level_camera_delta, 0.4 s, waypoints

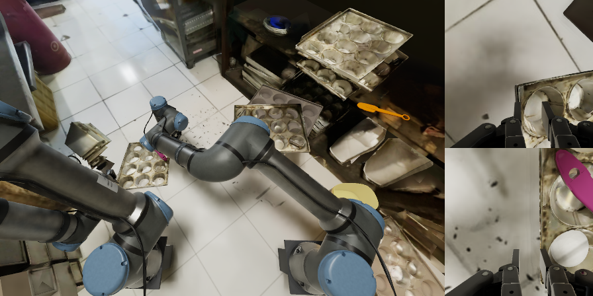R -308 942 515, -3 99 -14, -100 -4 -8, 23. L -524 856 229, -16 97 16, -6 -17 98, 24. Camera 1005, -1 89 45, 100 1 0

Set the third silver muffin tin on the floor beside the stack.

R633397506507509503501 L569419561498530496500
